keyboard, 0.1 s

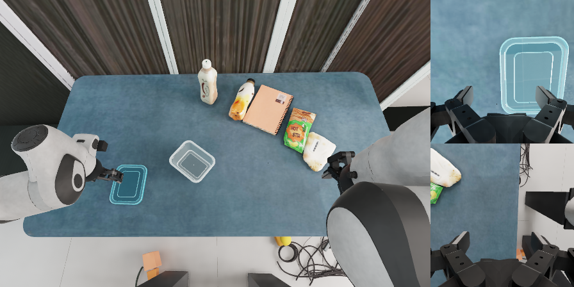R 241 467 85, 1 100 -1, 0 -1 -100, 85. L -389 702 192, -1 100 0, 100 1 -7, 85. Camera 767, -2 91 42, 100 2 0

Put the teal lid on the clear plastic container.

-
